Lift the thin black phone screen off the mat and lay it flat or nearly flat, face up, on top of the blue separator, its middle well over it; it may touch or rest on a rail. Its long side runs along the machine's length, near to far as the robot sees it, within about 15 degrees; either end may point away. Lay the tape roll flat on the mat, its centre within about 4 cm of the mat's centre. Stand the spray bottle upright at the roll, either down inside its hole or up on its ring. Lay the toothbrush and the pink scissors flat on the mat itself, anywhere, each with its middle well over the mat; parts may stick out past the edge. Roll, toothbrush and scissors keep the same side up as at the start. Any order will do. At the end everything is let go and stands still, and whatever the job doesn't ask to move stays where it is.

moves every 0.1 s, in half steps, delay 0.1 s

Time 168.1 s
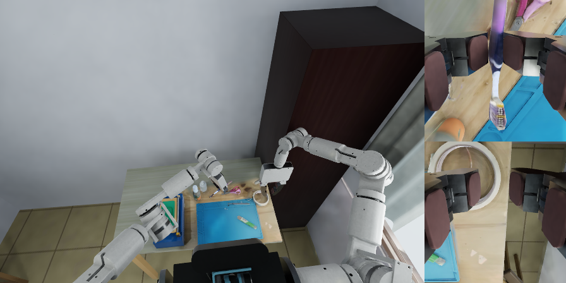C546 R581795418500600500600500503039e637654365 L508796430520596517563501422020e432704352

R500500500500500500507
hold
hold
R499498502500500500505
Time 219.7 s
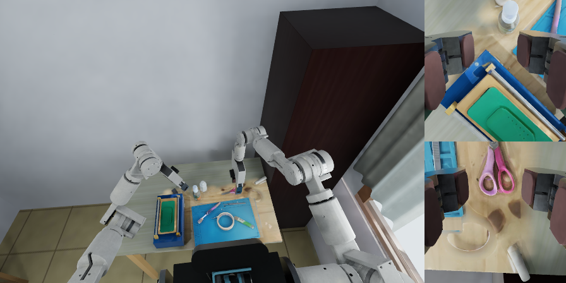C546 R532795431500600501491499600073e573658363 L452759414520596521573500432060e391713351

R498500499500500500505
hold
R500500500500500500506
hold
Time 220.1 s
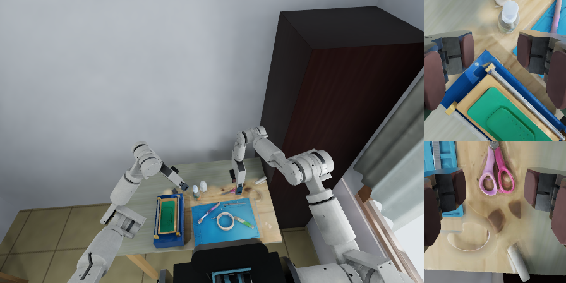C546 R532795431500600501490499600075e573658363 L452759414520596521573500432060e391713351

hold
R500500500500500500509
hold
hold
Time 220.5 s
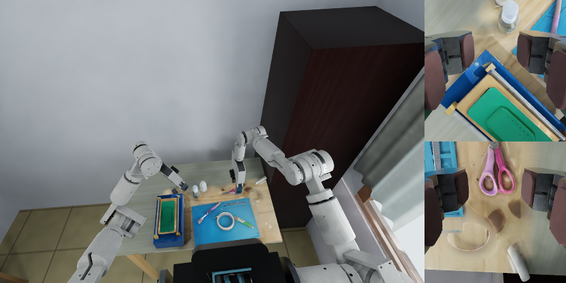C546 R532795431500600501490499600071e573658363 L452759414520596521573500432060e391713351

R500500500500500500507
hold
hold
hold
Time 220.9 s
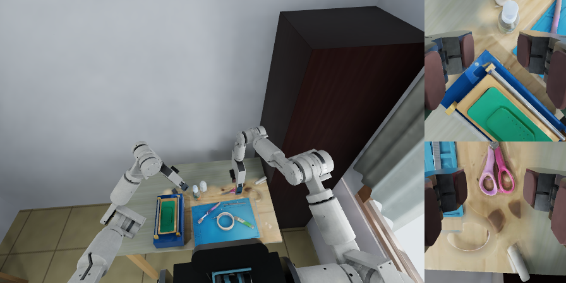C546 R532795431500600501490499600075e573658363 L452759414520596521573500432060e391713351

hold
R500500500500500500507
hold
hold
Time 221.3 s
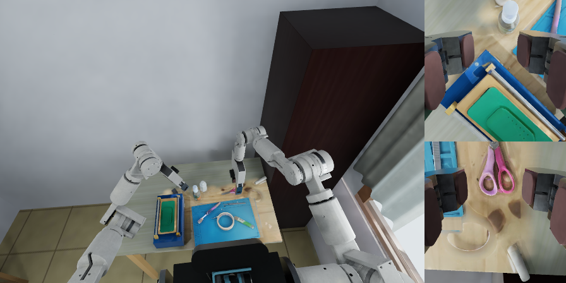C546 R532795431500600501490499600071e573658363 L452759414520596521573500432060e391713351

R500500500500500500510
hold
hold
R500500500500500500506
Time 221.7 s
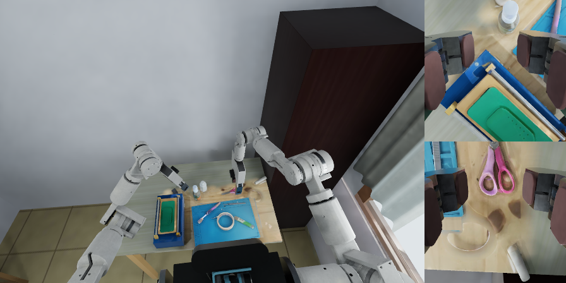C546 R532795431500600501490499600075e573658363 L452759414520596521573500432060e391713351

hold
R500500500500500500506
hold
hold
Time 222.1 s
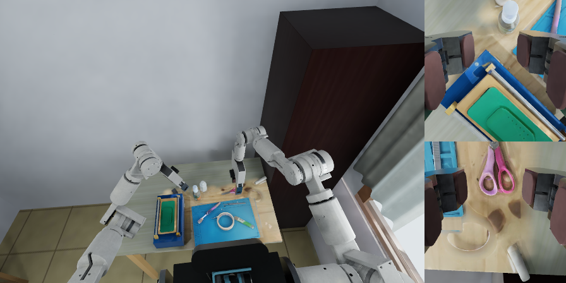C546 R532795431500600501490499600071e573658363 L452759414520596521573500432060e391713351

R500500500500500500508
hold
hold
R500500500500500500506
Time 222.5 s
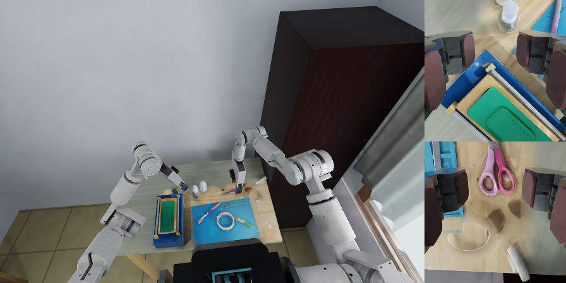C546 R532795431500600501490499600074e573658363 L452759414520596521573500432060e391713351

hold
R500500500500500500506
hold
hold
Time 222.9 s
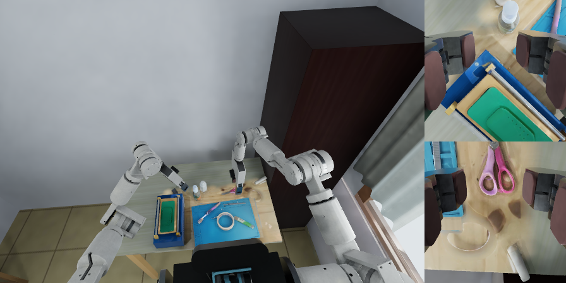C546 R532795431500600501490499600073e573658363 L452759414520596521573500432059e391713351

R500500500500500500507
hold
hold
R500500500500500500509
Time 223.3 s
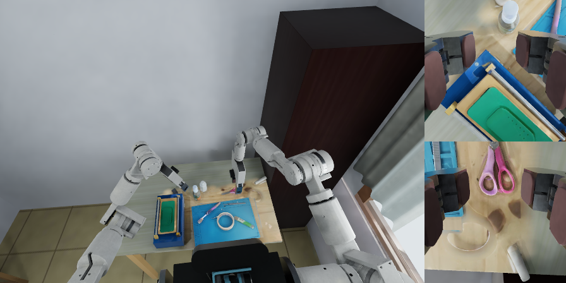C546 R532795431500600501490499600073e573658363 L452759414520596521573500432059e391713351

hold
hold
R499526502500500500505e497522505
R499574504e495556511
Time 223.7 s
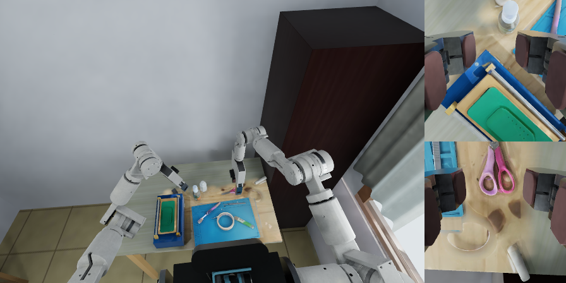C546 R532796431500600501490499600073e572659364 L452759414520596521573500432058e391713351

R501584503500500500507e495562511
R502546497e497534505
R501510496
R500502500500500500506
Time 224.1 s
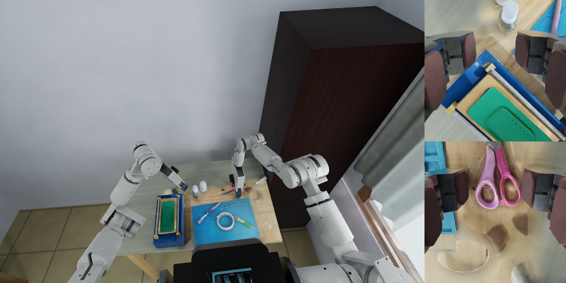C546 R532808431500600501491499600074e572667365 L452759414520596521573500432057e391713351

hold
R500500500500500500508
hold
R500500500500500500506
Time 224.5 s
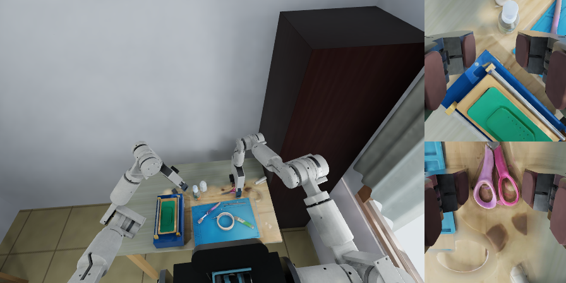C546 R532808431500600501491499600073e572667365 L452759414520596521573500432057e391713351

hold
R500500500500500500505
hold
R500500500500500500505
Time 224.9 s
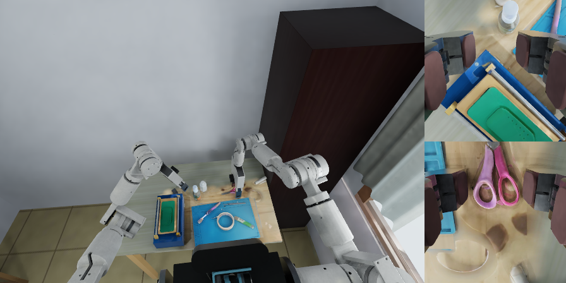C546 R532808431500600501491499600073e572667365 L452759414520596521573500432057e391713351

hold
R500500500500500500505
hold
hold
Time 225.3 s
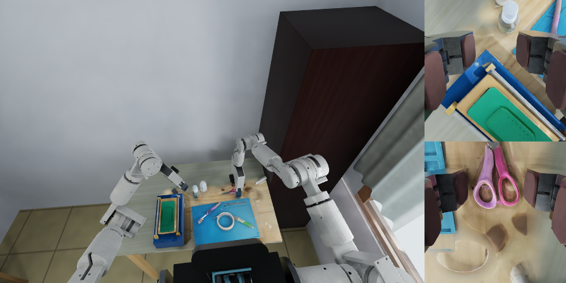C546 R532808431500600501491499600074e572667365 L452759414520596521573500432058e391713351

hold
hold
R500502500
hold
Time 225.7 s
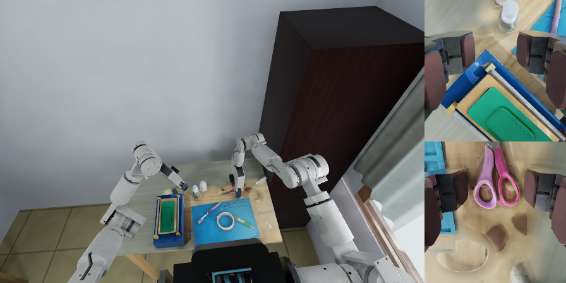C546 R532808431500600501491499600074e572667365 L452759414520596521573500432058e391713351

R500502500
R500504500
R500506500
R500500500
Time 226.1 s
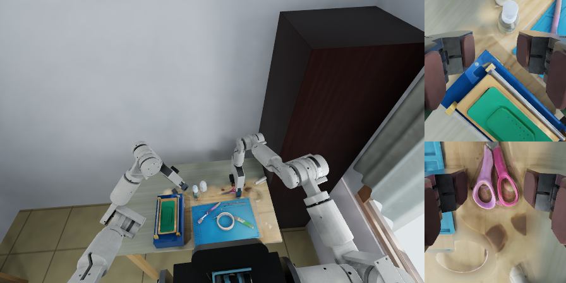C546 R531808431500600501490499600074e572667365 L452759414520596521573500432058e391713351

R500500500
hold
hold
hold
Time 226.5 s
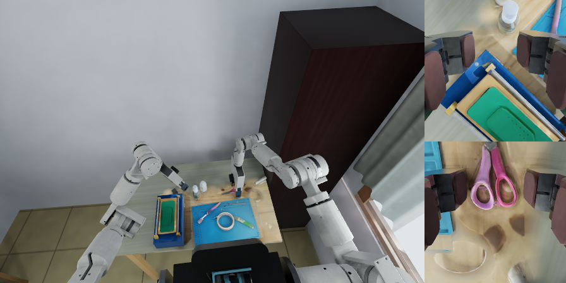C546 R531808432499600501490499599074e572667365 L452759414520596521573500432058e391713351

R501502498498500499495
R501502498498500499495
R500504500498500499496
R500502500500500500495
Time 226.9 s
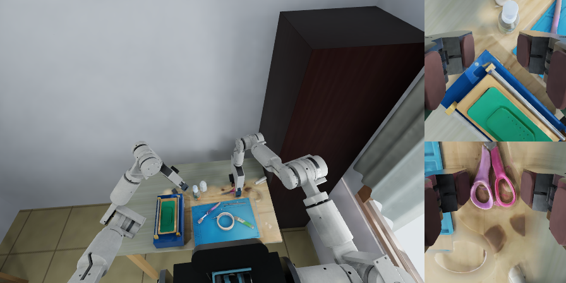C546 R531808431500600500490500600064e572669365 L452759414520596521573500432058e391713351

R501506498500500500496
hold
R500504500500500500509
R500502500500500500505
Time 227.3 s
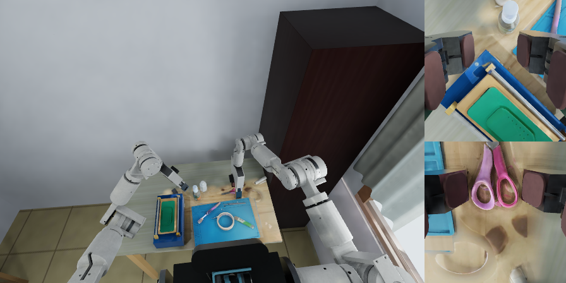C546 R532809431500600500490500599048e572669366 L452759414520596521573500432059e391713351

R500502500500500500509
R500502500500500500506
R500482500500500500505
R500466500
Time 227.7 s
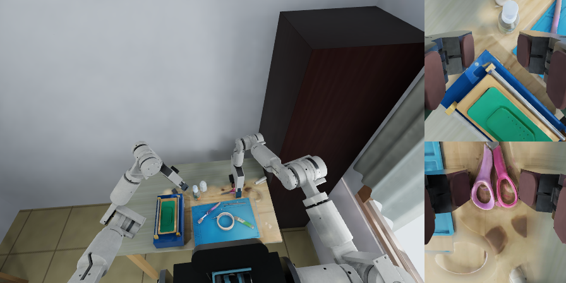C546 R532808431500600500490500599053e572669365 L452759414520596521573500432059e391713351

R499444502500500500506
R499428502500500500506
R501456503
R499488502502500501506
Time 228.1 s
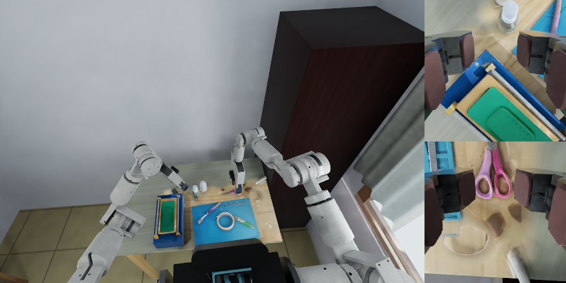C546 R532797431501600500490500599048e572663364 L452759414520596521573500432060e391713351

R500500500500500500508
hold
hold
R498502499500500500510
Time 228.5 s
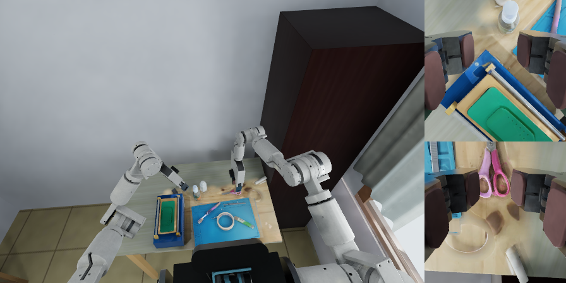C546 R532796431500600500490500599051e572662364 L452759414520596521573500432060e391713351

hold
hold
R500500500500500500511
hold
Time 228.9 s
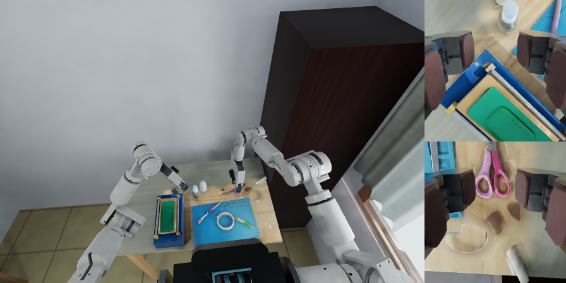C546 R532796431500600500490500599054e572662364 L452759414520596521573500432060e391713351

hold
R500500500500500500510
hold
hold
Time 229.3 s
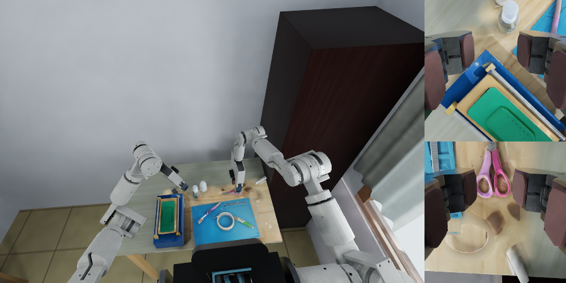C546 R532796431500600500490500599049e572662364 L452759414520596521573500432060e391713351

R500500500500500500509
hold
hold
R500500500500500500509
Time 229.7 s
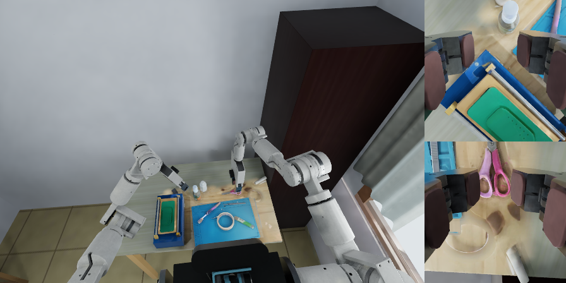C546 R532796431500600500490500599051e572662364 L452759414520596521573500432060e391713351

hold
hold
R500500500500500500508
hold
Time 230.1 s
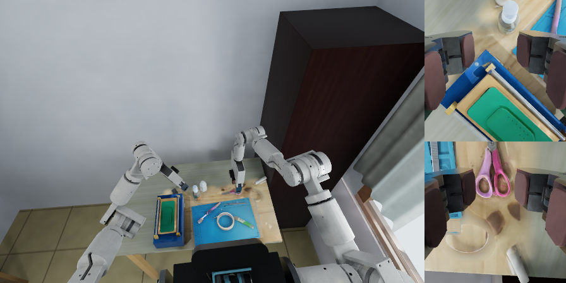C546 R532796431500600500490500599055e572662364 L452759414520596521573500432060e391713351

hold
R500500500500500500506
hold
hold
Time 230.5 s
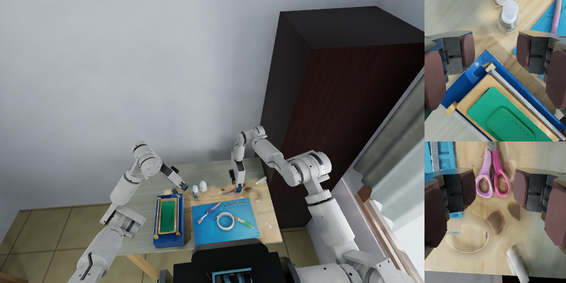C546 R532796431500600500490500599050e572662364 L452759414520596521573500432060e391713351

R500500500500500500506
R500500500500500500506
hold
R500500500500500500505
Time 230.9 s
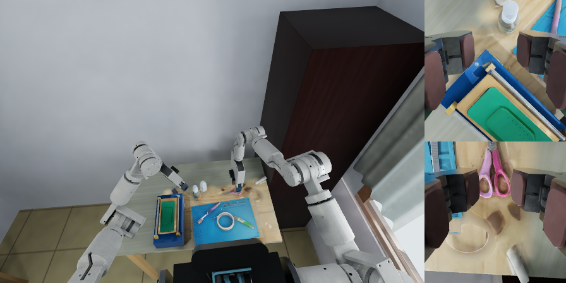C546 R532796431500600500490500599049e572662364 L452759414520596521573500432060e391713351

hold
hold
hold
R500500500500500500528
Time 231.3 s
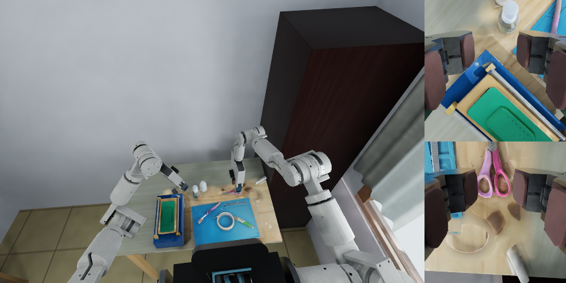C546 R532796431500600500490500599053e572662364 L452759414520596521573500432060e391713351

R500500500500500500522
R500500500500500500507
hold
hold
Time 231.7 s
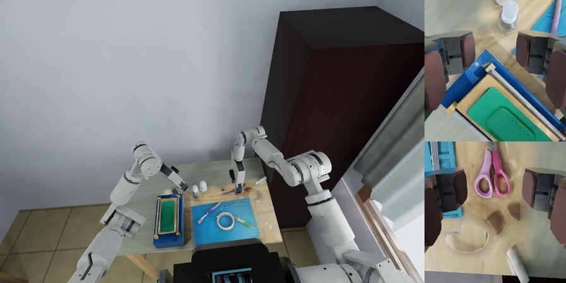C546 R532796431500600500490500599071e572662364 L452759414520596521573500432059e391713351

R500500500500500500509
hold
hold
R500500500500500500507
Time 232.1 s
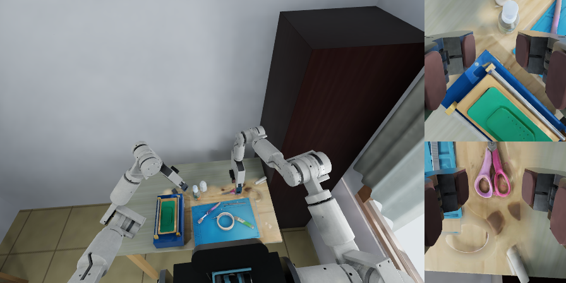C546 R532796431500600500490500599074e572662364 L452759414520596521573500432059e391713351

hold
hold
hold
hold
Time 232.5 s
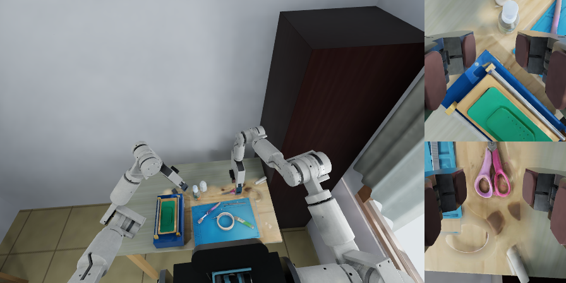C546 R532796431500600500490500599072e572662364 L452759414520596521573500432058e391713351

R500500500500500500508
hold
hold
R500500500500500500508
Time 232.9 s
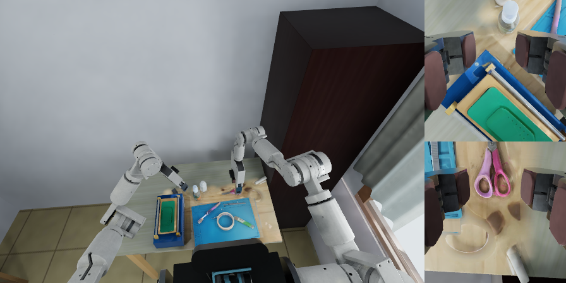C546 R532796431500600500490500599073e572662364 L452759414520596521573500432058e391713351

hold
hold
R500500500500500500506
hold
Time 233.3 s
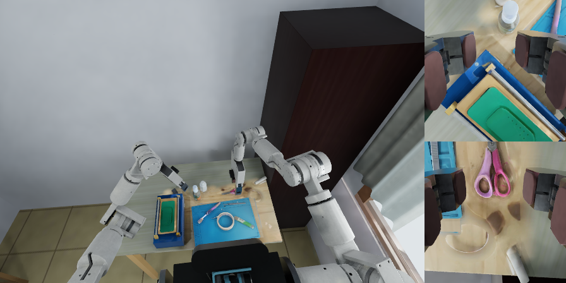C546 R532796431500600500490500599073e572662364 L452759414520596521573500432057e391713351

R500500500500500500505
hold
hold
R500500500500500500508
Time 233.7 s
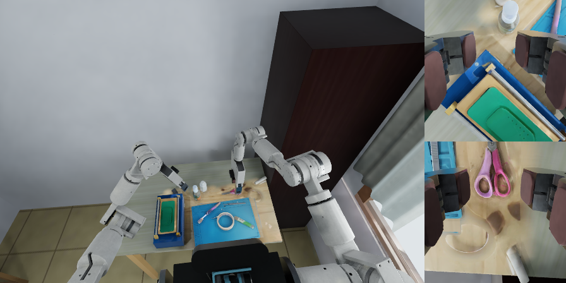C546 R532796431500600500490500599073e572662364 L452759414520596521573500432057e391713351

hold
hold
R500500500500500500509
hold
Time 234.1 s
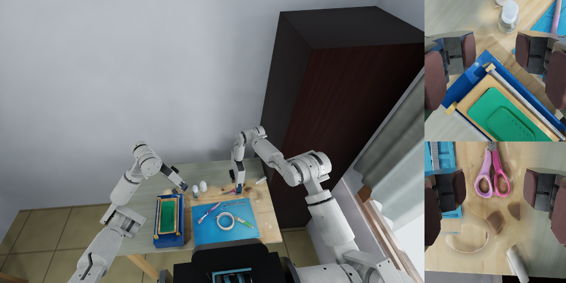C546 R532796431500600500490500599074e572662364 L452759414520596521573500432057e391713351

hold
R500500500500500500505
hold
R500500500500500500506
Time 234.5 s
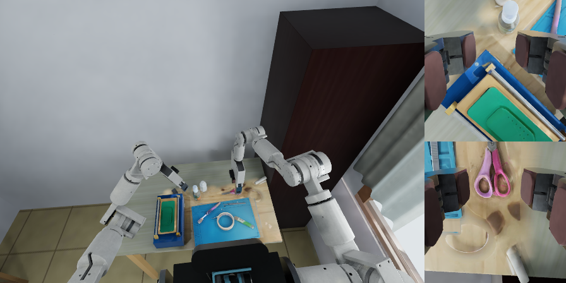C546 R532796431500600500490500599074e572662364 L452759414520596521573500432057e391713351

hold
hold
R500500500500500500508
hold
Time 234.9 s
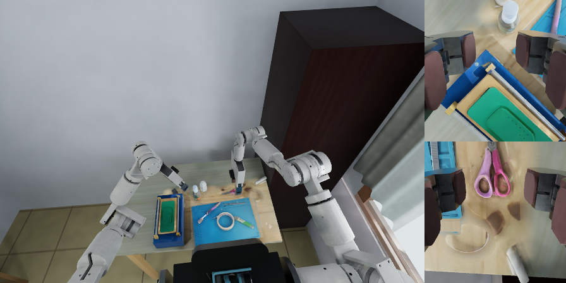C546 R532796431500600500490500599075e572662364 L452759414520596521573500432057e391713351

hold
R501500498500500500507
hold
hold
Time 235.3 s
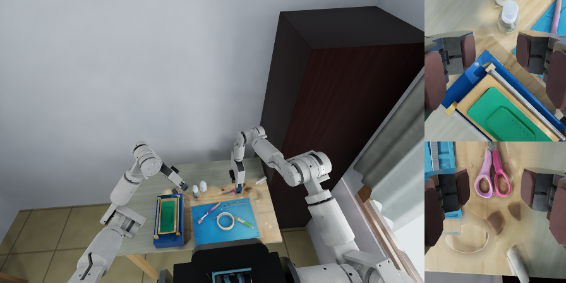C546 R532797431501600500490500599073e572662364 L452759414520596521573500432057e391713351

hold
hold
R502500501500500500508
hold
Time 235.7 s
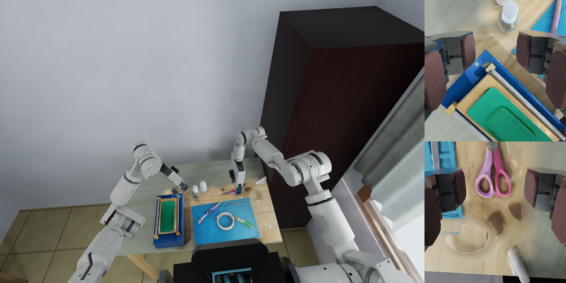C546 R532797431501600500490500599075e572661364 L452759414520596521573500432058e391713351

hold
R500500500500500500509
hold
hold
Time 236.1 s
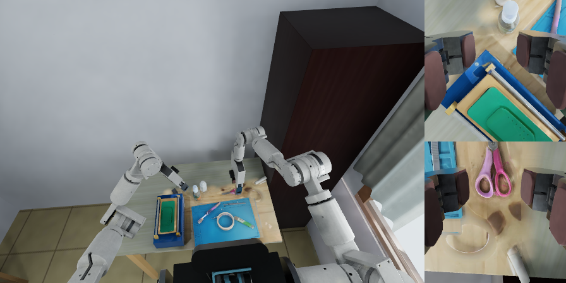C546 R532797431501600500490500599072e572661364 L452759414520596521573500432058e391713351

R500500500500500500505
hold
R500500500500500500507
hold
